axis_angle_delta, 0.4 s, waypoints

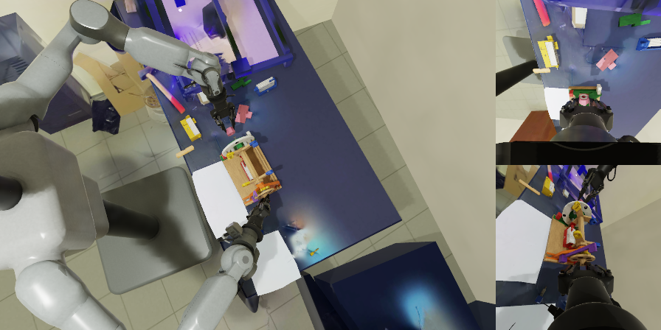R 594 -157 136, 56 57 -61, 70 8 71, 19. L 558 139 141, 5 -43 -90, 99 12 0, 32. Camera 461 -308 1344, 9 23 -97, 93 -36 0

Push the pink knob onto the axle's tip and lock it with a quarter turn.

right position: 0.0 0.0 0.0; rotation: -0.37 -0.29 -0.88 0.1; gripper: 0.0
left position: 0.4 -0.3 0.2; rotation: -0.57 0.57 0.59 0.2; gripper: 0.0
